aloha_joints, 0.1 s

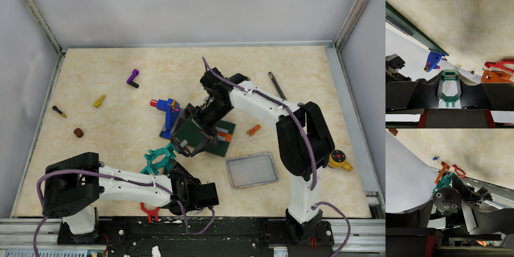R joints 35 110 85 -54 -48 61, 226 25 157, -33 69 -64, -49 -71 -51, 78. L joints -80 99 53 -41 -44 55, 185 67 73, 69 7 -72, -54 72 -44, 32. Camera -167 -35 953, 49 4 -87, 1 -100 -4
[-1.390, 1.730, 0.928, -0.716, -0.774, 0.967, 0.37, 0.606, 1.918, 1.482, -0.948, -0.832, 1.070, 0.90]

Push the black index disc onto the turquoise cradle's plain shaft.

[-1.390, 1.730, 0.928, -0.716, -0.774, 0.967, 0.00, 0.613, 1.918, 1.461, -0.920, -0.844, 1.075, 0.42]
